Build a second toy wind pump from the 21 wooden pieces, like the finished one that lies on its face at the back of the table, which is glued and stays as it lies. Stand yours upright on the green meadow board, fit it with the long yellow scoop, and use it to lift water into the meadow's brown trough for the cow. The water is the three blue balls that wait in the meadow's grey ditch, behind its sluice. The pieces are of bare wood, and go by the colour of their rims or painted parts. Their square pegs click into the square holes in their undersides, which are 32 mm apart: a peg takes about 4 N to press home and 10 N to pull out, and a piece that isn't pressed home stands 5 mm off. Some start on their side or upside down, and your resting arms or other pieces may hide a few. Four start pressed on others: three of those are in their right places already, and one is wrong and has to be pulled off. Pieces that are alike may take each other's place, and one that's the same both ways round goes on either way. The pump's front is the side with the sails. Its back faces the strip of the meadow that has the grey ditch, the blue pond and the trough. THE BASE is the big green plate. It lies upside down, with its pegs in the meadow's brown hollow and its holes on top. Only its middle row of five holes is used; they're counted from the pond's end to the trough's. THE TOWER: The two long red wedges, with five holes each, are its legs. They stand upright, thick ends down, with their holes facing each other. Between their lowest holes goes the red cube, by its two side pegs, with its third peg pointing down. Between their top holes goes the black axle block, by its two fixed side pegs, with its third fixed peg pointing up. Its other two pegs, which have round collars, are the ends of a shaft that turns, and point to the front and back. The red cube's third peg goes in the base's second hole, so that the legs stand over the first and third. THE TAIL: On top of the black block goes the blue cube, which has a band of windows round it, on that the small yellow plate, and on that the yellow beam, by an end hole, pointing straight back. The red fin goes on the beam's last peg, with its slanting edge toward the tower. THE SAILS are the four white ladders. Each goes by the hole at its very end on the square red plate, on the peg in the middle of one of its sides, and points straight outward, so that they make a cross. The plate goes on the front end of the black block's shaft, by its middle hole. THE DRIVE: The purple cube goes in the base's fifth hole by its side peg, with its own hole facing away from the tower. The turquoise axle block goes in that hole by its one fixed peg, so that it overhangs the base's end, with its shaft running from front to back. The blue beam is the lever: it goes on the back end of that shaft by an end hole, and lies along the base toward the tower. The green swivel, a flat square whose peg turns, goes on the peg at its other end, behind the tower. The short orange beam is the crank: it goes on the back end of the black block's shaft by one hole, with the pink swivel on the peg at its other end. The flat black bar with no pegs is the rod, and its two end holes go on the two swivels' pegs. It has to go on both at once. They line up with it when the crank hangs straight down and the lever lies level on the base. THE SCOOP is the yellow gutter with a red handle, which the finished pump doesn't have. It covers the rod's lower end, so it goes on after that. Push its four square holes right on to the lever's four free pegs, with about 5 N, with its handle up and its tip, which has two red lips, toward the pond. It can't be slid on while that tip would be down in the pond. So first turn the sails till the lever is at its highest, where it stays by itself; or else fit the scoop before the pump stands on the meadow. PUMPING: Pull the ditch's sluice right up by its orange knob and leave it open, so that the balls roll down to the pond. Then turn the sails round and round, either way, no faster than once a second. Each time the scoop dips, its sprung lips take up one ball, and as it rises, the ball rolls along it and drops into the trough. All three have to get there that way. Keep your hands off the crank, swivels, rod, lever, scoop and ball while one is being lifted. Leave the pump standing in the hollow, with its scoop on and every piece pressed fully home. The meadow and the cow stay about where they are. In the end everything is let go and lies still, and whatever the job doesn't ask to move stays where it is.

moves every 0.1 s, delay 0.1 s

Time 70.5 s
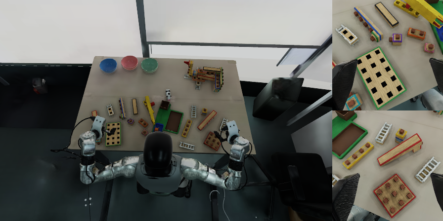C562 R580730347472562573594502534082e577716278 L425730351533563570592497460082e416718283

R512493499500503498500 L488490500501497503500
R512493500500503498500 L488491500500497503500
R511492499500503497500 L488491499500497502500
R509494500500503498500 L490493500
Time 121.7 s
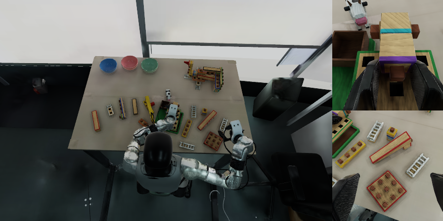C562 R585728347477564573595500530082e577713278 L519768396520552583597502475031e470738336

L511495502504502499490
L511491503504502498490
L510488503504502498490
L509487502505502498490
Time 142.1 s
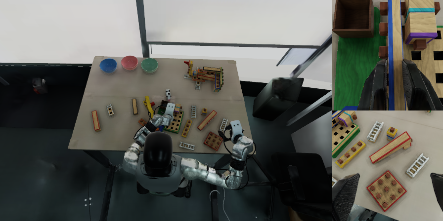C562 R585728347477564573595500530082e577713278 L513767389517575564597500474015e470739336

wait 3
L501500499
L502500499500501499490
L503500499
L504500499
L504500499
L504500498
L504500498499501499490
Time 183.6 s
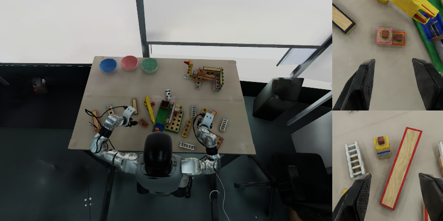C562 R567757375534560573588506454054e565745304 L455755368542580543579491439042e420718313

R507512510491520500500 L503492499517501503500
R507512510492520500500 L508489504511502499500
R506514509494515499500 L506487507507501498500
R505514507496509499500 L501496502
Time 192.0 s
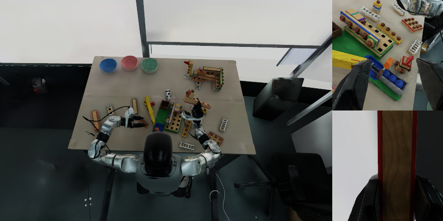C562 R544707380486412545511453412031e566736316 L474738361593533518529465411052e419724310

R466508487505492478490e501502497 L507496498499505494500
R468511487505493478490 L507496498500505494500
R469512487505493478490 L508495497500506495500
R469517486505492479490 L509495497500506494500
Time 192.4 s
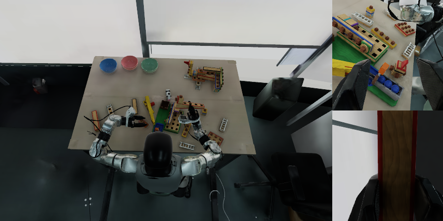C562 R532710375459417538508455411031e567735316 L476737360596527512522463410052e420725312

R470519485504492479490 L508496497500505494500
R472522484504492479490 L508496497500505494500
R472523483504491478490 L509495498500505495500
R472525483504491478490 L511495498500506494500
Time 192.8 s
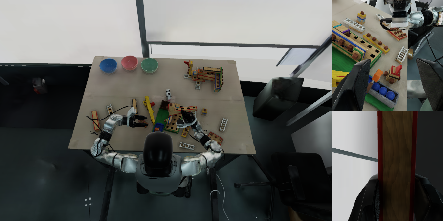C562 R521717370436429530506457410031e568733316 L479735359598520507514462409052e421727313

R473527483504491479490 L511496497500506494500
R483519489503495486490 L507498498500504497500
R485517491503495488490 L509499499500503498500
R485516491502496488490 L511499499500502498500
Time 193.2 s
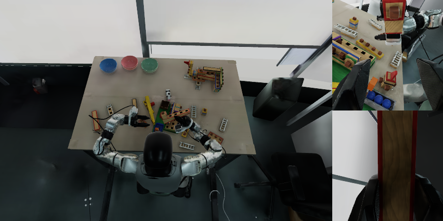C562 R513724366421443521506458410031e568732317 L482734359599515502508461408052e422729315

R485517491502496487490 L512500499
R490511494502497491490 L508500498500502499500
R492509495502498493490 L508499497
R493509496502498494490 L508499498
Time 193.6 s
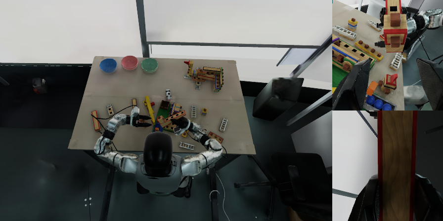C562 R509728363413453516506459409031e568731317 L484734359599514502507461408052e423730316

R493509495501498494490 L508499498
R494507497501498494490 L508499498
R494506497501499495490 L507499498
R494506497501499495490 L507499497
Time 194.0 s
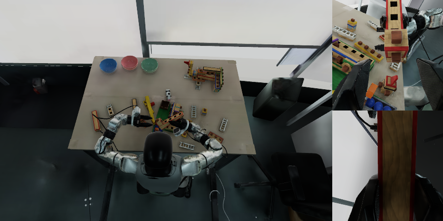C562 R506731361410459513505459409031e568730318 L485735359599514502507461408052e423731317

R495506497501499496490 L507499497
R496505498502499496490 L507498497
R498503499 L506498497
R499502500 L505498497
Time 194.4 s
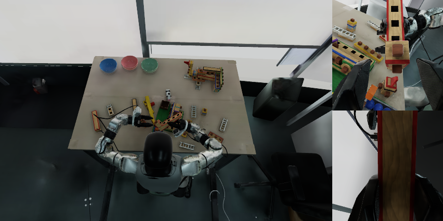C562 R504733360407464511505459409031e568730318 L486735359599514502507461408052e424731317

L504498497
L504498498
L504498498
L503499498
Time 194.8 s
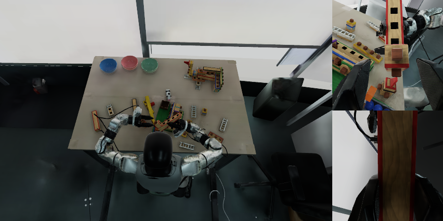C562 R504733360407464511505459409031e568730318 L487734359599513501506461408052e424731317

R501500502 L501500498
hold
hold
hold
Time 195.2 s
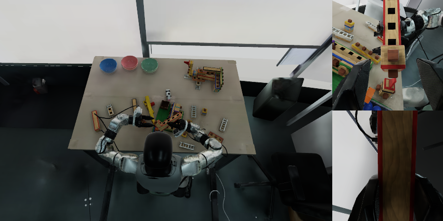C562 R504733360407464511505460409031e568730318 L487734358599513500506461408052e424731317

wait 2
L509502500
L516504500500501500500
L518505500
L511504500
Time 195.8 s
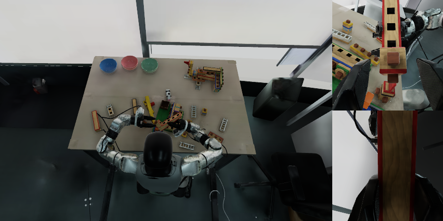C562 R504733360407464511505460409031e568730318 L491735358599512499504460408052e425733318

L509504500
L509503501500501501500
L510502501
L508503502
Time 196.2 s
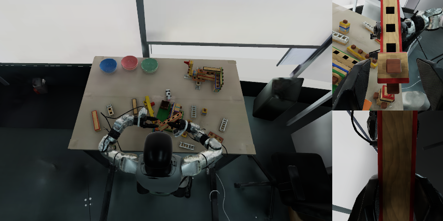C562 R504733360407464511505460409031e568730318 L495736358599512498503460408052e427734320

L504503502
L505503502
L507502501
L507501501
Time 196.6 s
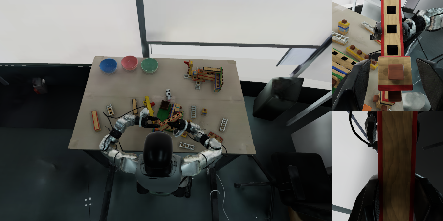C562 R504733360407464511505460409031e568730318 L497737358599512498503460409052e428734321

L504501501
L502501501
L501501500500500501460
L501501501501499501460
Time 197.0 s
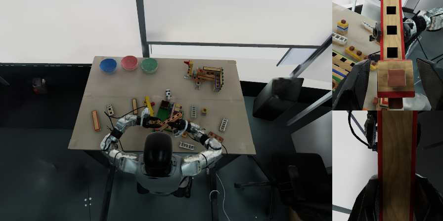C562 R504733360407464511505460409031e568730318 L498737358599512498503460409039e428735321

L501500501501500501461
L501500500501500501469
L500500500500500500469
L500500500500500500469
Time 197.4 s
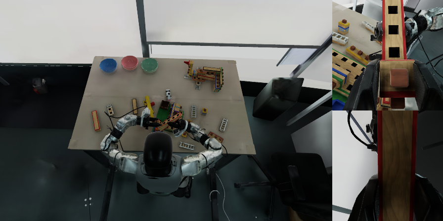C562 R505733360408463511505460408031e568730318 L498737358599513499504460408031e428735321

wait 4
R499500500500499500523
R499500500500500500523
R500500500500500500519
hold
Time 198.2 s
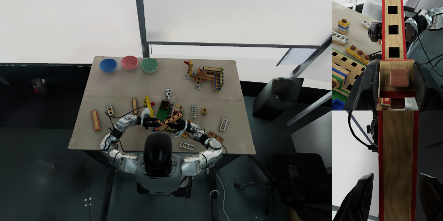C562 R504733360407464511505460409051e568730318 L498737358599513499504460408031e428735321

hold
hold
hold
R508502499 L486494499499496505490
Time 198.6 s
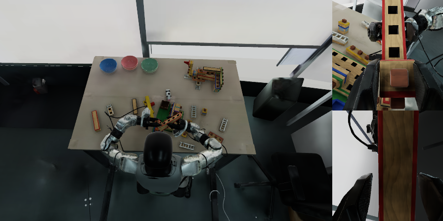C562 R504733360407464511505460408052e568730318 L498737358599513499504460408031e427733321

R515505499 L473488499499492509490
R514506500 L476488498499493508490
R518507501 L477485498499493507490
R525509500 L471484499499491509490
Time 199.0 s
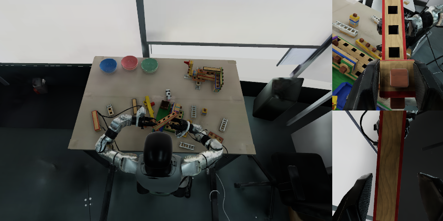C562 R509735359407464510506461408052e569730317 L490734358597524507516461409031e423727317

R525508501 L471485499499490509490
R515504502 L471486498498491509490
R506501502 L467486498498490510490
R502500502 L470488499498491509490
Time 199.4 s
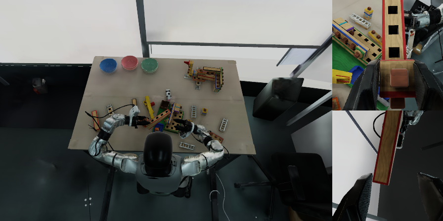C562 R515737359407464510505461408052e569730315 L478729358591538518532464412031e419719311

L469493500499490509490
L464496501499488510490
L469498502500489509490
L471498502502491508490
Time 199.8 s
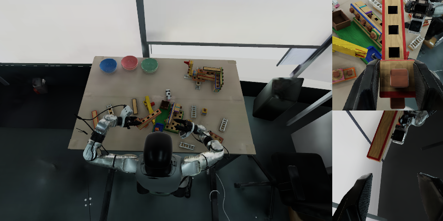C562 R515737359407464510505460408052e569730315 L466730357581551527548467419031e417711304

L467502503502490509490e498504489
L468502504503490511490
L468503506504490511490
L465515503501489512490
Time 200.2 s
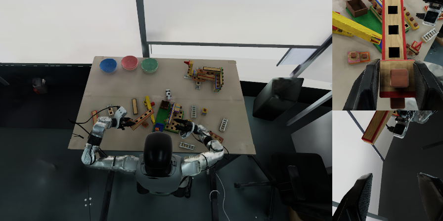C562 R515737359407464511505460408052e569730315 L457732358574557535558473423031e416712300

L464520502500489512490
L465522501501490512490
Re500504496 L466525501501490512490
Re500504496 L466528501500490513490
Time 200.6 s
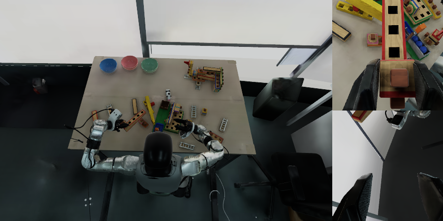C562 R515737360408463512505459409052e569730315 L446741358562566543570479431031e416717297

L477517502501493509490
L477518502501493509490
L474524501500492509490
L468531500499491511490
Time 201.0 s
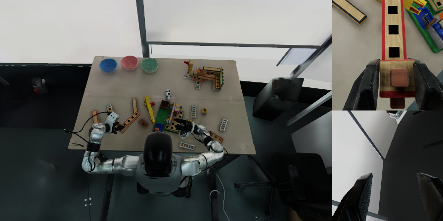C562 R515737359408463511505460409052e569731315 L438748358551571548577487437031e416720294

L477521501499494508490
L478523500499494508490
L478525500499494508490
L478527499499494508490
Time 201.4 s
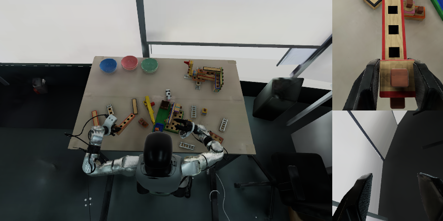C562 R515737359408464511505460408052e569731315 L432756359542575551581493442031e416723292

L480524499499494507490
L485518498499496505490
L489515498499497504490
L492515498498498503490
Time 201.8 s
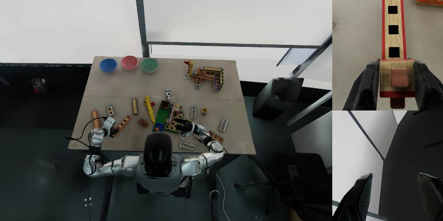C562 R515737359408464511505460409052e569731315 L428763359537576553584498446031e416726291

L493515498498498502490
L494513499
L494512499
L494511499
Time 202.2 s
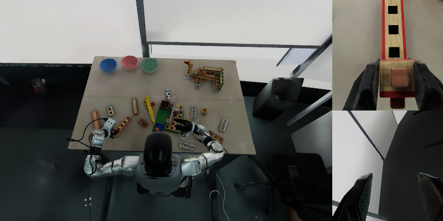C562 R515737359408464511505460409052e569731315 L427766359536577553584497446031e417727291

L494511498
L494510498
L495507498
L495504498
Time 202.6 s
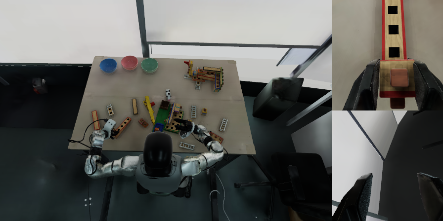C562 R515737359408464511505460409052e569731315 L427769359536577553584497446031e417728291

L495502498
L495502498
L496502498
L495502498
L496501499
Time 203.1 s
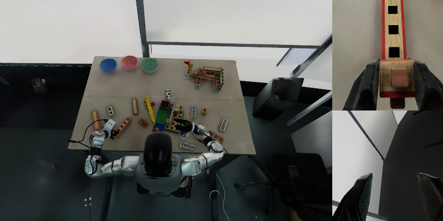C562 R515737359408464511505460409052e569731315 L427770359535577552585497447031e417728291

L497500500
hold
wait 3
L499503500
L498505500500500501490
